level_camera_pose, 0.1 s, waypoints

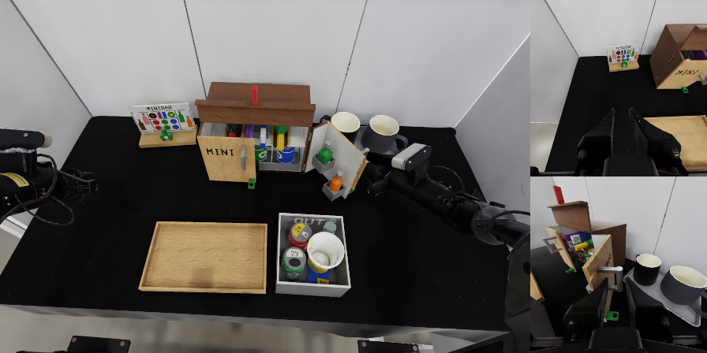R 235 495 391, -60 24 76, 79 3 61, 27. L -342 412 283, 3 73 68, 100 0 -4, 22. Camera 638, 0 82 57, 100 0 0
R559624348440524576579503561027 L415603321503573568600500496022

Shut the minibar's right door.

R558623350441524577579500561026 L415603321503573568600500495023
